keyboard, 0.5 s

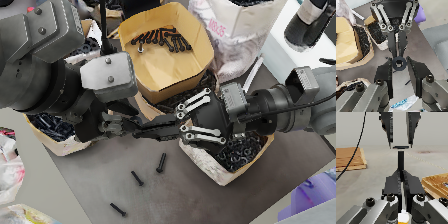R 24 599 245, -97 -7 -23, -23 0 97, 7. L 12 557 242, 54 83 14, 24 1 -97, 18. Camera 860, 9 90 42, 99 -10 0

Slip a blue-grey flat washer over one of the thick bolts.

R> x7 L> d2 f6 w1 x18
